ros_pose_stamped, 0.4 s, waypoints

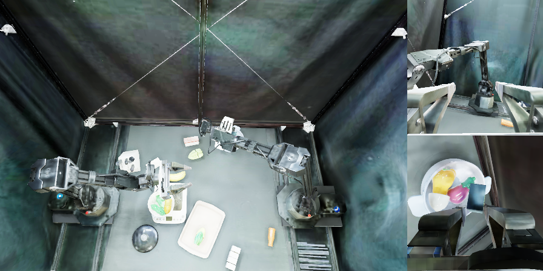R 325 -157 117, 43 -39 -81, 78 -28 56, 22. L 58 39 281, 10 -96 25, -99 -7 14, 60. Camera -218 4 1217, 43 -2 -90, 1 -100 3
right_pose: {position: {x: 0.3248, y: -0.1567, z: 0.1169}, orientation: {x: 0.797, y: 0.519, z: 0.079, w: 0.297}}
right_gripper: {position: 0.0217}
left_pose: {position: {x: 0.0584, y: 0.0388, z: 0.2808}, orientation: {x: 0.483, y: -0.376, z: 0.548, w: 0.570}}
left_gripper: {position: 0.0598}

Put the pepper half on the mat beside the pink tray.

right_pose: {position: {x: 0.1757, y: -0.1714, z: 0.1604}, orientation: {x: 0.852, y: 0.470, z: 0.143, w: 0.181}}
right_gripper: {position: 0.0153}
left_pose: {position: {x: 0.0584, y: 0.0388, z: 0.2808}, orientation: {x: 0.482, y: -0.376, z: 0.548, w: 0.571}}
